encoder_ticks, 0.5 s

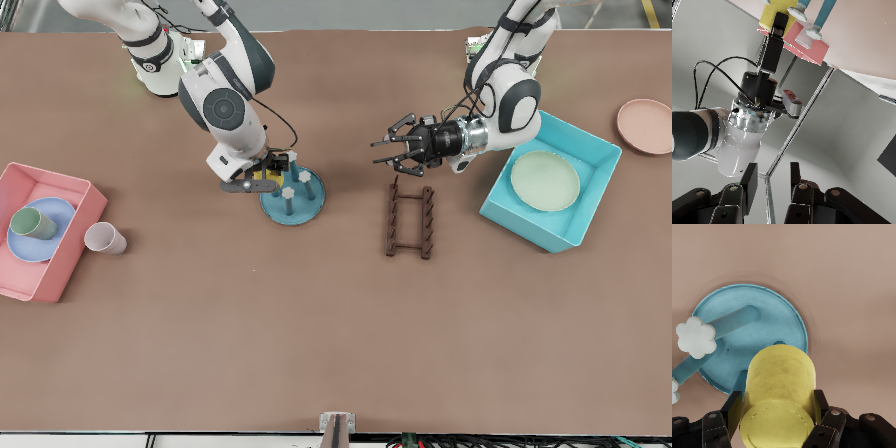R joints 32 13 6 -122 7 128 36, 395 -173 135, -19 1 -98, -1 -100 -1, 62. L joints -10 7 -17 -145 -128 106 -50, 437 97 292, 25 -97 6, 85 18 -49, 28. Camera 866 22 1032, -34 -2 -94, -1 100 -2
2414,2193,2122,659,2123,3499,2452,62,1937,2123,1850,404,595,3255,1474,28

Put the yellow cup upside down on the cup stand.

2413,2226,2123,670,2122,3513,2441,74,1937,2123,1850,404,595,3255,1474,28
